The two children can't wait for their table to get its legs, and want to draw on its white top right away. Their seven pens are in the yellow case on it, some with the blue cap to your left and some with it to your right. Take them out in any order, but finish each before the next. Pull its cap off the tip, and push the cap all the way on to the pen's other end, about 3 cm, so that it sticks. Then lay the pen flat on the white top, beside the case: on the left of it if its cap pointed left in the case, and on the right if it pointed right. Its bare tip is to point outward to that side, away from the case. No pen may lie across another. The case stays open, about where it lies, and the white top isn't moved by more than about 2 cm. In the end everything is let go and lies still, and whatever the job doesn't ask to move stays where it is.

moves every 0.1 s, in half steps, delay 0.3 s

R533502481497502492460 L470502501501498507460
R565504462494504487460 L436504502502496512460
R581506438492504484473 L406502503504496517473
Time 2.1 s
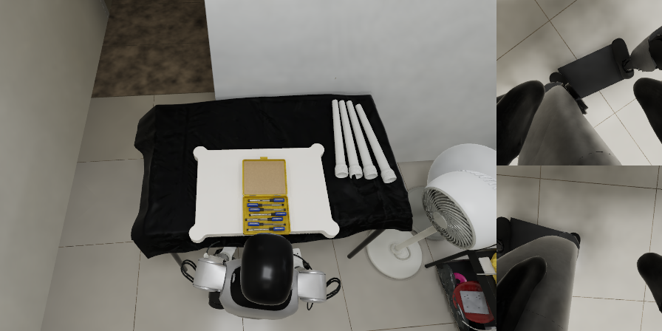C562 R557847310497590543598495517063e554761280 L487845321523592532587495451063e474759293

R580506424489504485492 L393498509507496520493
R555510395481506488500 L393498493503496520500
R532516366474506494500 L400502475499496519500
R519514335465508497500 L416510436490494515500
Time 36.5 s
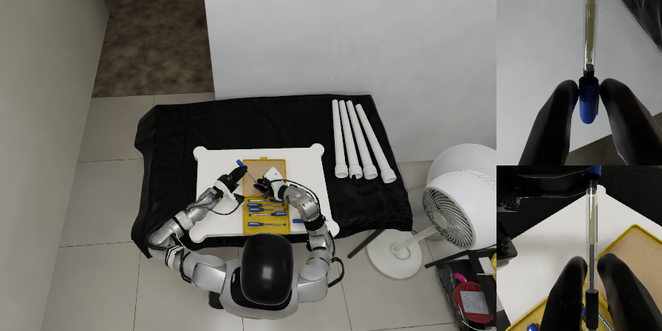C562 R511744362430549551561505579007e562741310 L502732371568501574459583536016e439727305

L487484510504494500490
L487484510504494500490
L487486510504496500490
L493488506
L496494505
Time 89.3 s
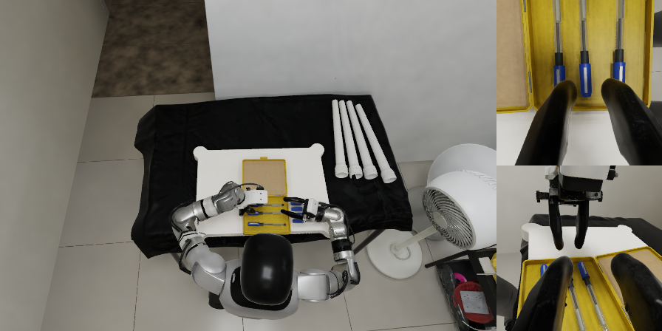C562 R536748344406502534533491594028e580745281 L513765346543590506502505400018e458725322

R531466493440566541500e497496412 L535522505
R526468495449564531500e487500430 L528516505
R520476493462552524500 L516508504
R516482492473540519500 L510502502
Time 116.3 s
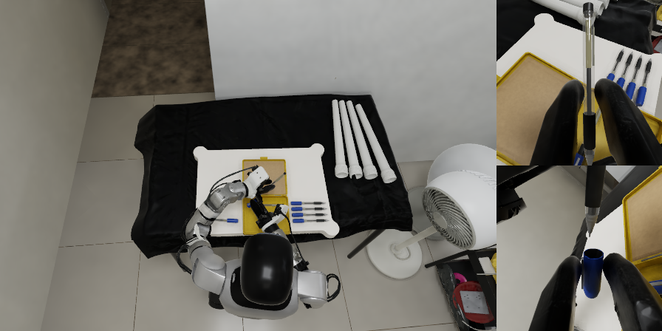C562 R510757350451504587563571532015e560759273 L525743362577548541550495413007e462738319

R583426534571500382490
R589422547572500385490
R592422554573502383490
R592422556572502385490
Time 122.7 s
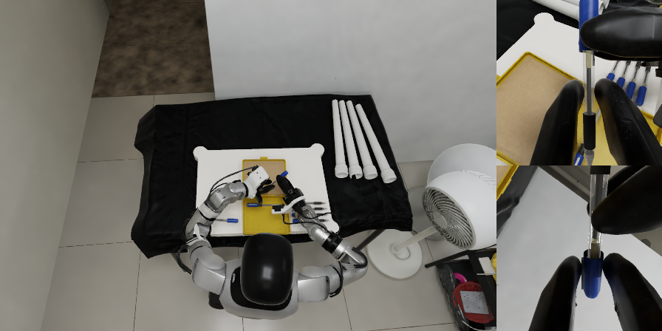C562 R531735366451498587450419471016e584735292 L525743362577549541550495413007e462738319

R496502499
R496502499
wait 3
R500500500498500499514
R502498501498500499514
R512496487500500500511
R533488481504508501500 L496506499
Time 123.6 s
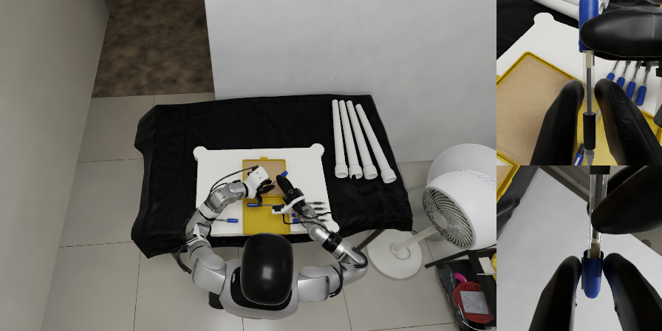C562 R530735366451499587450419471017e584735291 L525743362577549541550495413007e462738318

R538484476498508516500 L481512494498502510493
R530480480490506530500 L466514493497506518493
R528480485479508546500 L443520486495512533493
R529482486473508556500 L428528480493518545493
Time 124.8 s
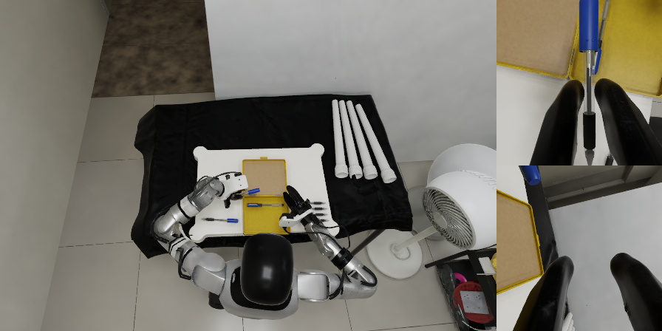C562 R538736353449500586536409521028e588735276 L492757353552584518517510402007e441720310

R526504484449502583500e490520461 L442586494513516501493
R524506484447502582500e487520462 L454574501513510501493
R526510484446502582500 L468554504507506503493
R523512481446500582500 L476540501
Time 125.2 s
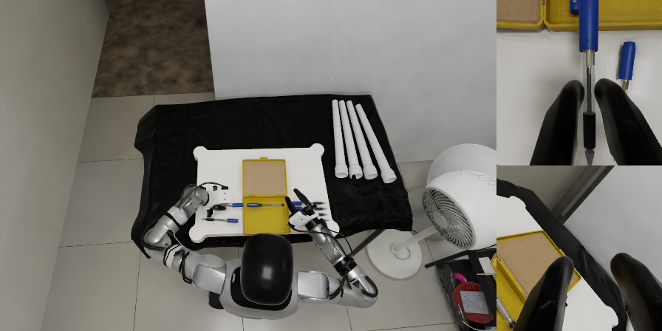C562 R541737349450499587574449542028e587737269 L480772350552584515505515401007e437723304

R519514480446500582500 L482524501
R517514479446498582500 L484518498
R513514479450498575500 L487512499
R510514480455496568500 L487510499
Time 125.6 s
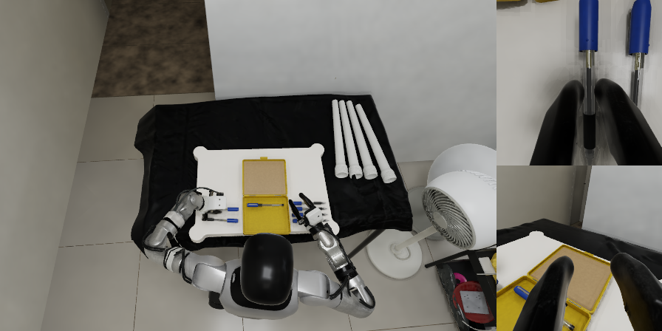C562 R545738346452499588588505548028e585739264 L478778351552584516501518402007e437726302

R506514485463496554500 L487508499499496504514
R503514486469496544500 L487506499499498504511
R500514489480496524500 L490506498499498502508
R499514493487496510500 L490506498
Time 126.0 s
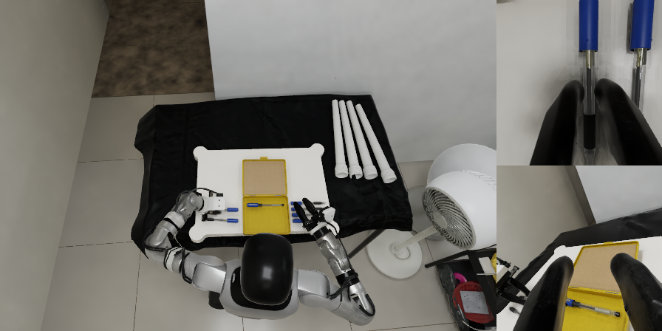C562 R547739344452500588578545543028e584739260 L478779351552584516502518402009e437726302

R496512494491496501500 L492504499
R496514494492496499500 L493502501
R496514494493496497500 L496500500
R496516494493496497500 L496500500
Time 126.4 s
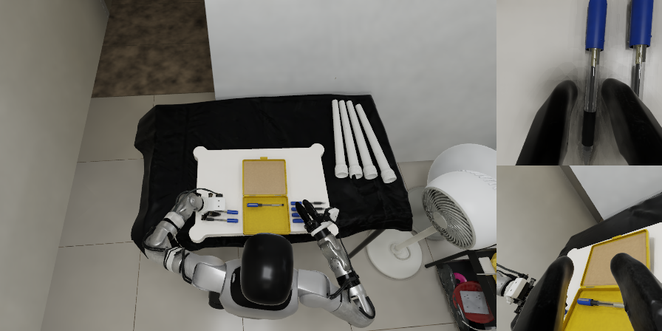C562 R547739343452499588572557540028e584739259 L478779350552584516502518402018e437726302

R497510497494496498500
R497506497
R498504499
hold
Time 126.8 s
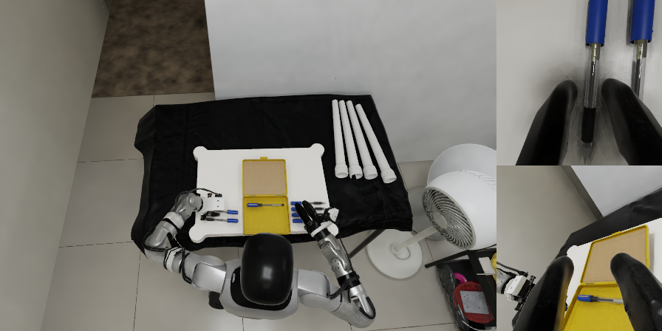C562 R547740342451502587572557540028e584738259 L477779350551584516502517402018e437726302

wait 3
L514478502
L529456503499498502500
L554440505497500503500
L574436504495500502500
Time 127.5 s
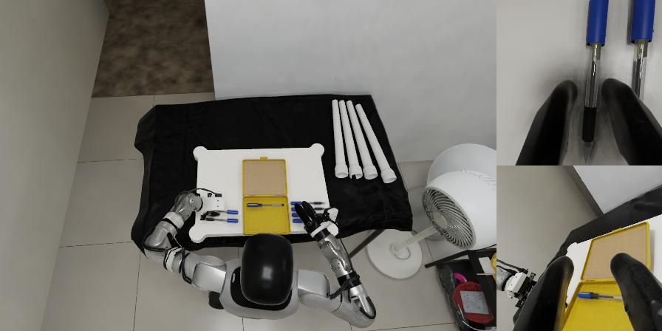C562 R547741342450503587572557539028e584738259 L477779351551585517502518402018e437725303

L606450504492498503500
L628466502491498507500
L637498501489496511500
L636518505490496513500
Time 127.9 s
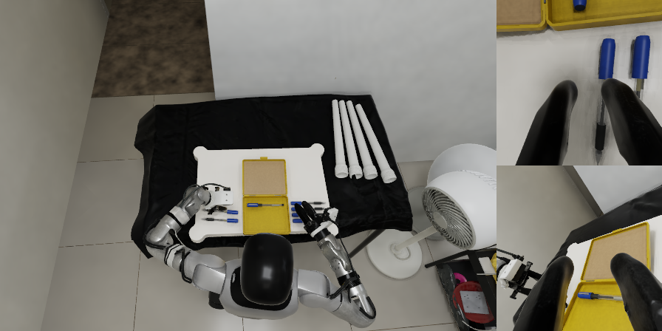C562 R547741342450503587572557539028e584738259 L489767353549585517502519402018e442724309

L611536508492496514500
L586540515495494513500
L554536515497494512500
L545528512501498509500
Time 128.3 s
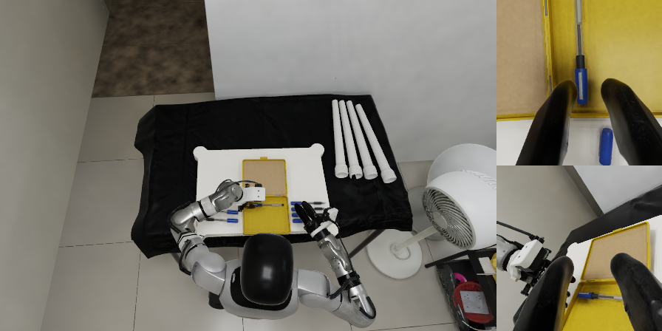C562 R547741342450503587572557539028e584738259 L516767353547588511500512401018e458727321

L522514511504498506500
L510504508
L505496504
L506496502
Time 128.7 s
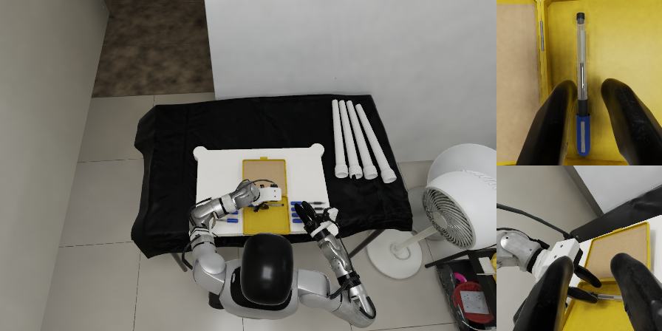C562 R547741342450503587572557539028e584738259 L524773355543590510503510401018e469729325

L506496500
L504496500
L503498499
hold
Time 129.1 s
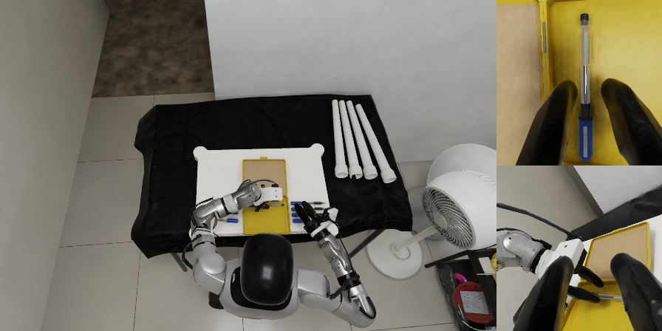C562 R547741342450503587572557539028e584738259 L524773355542590511503511401018e470729325

hold
hold
L501510503
L501522503
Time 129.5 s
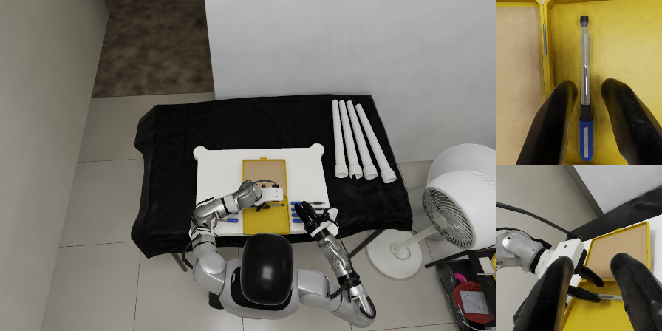C562 R547741342450503587572557539028e584738259 L524773355542590511502511401018e470729325

L500532504
L497536503
L497530501
L497522501
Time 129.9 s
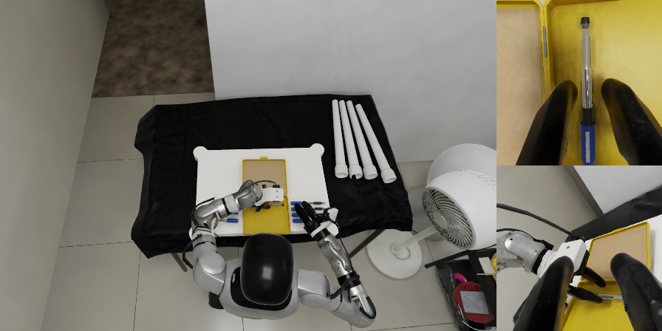C562 R547741342450503587572557539028e584738259 L525775355542590512502512401018e470730325

L498514499
L498510499
L496508499
L496508499
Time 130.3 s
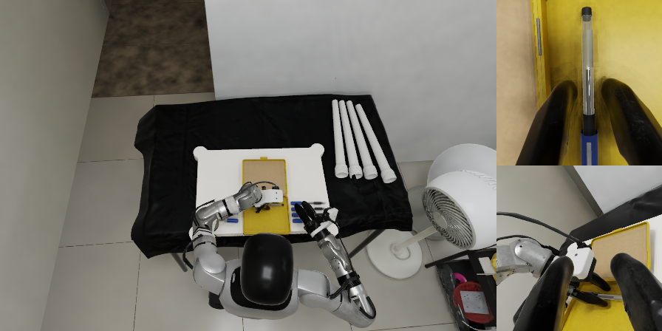C562 R547741342450503587572557539028e584738259 L525779356542590512502512401018e471732324

L497506497497500501482
L497506497497498501482
L499488497497498497493
L498470499498496495493
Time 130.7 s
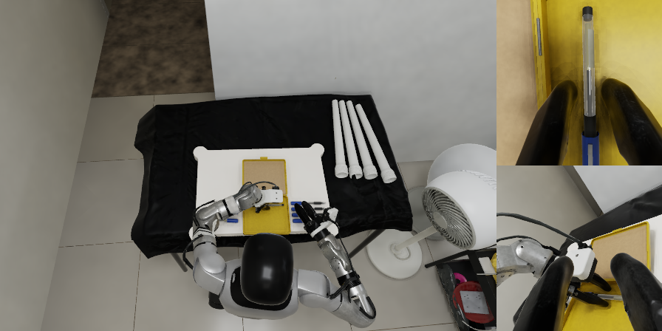C562 R547741342450503587572557539028e584738259 L525779356542590512502512401008e471732324

L500442500498492488493
L506420500498490484493
R491504501499500504500 L510400506500482468493
R481508503498500506500 L511390509499472454493
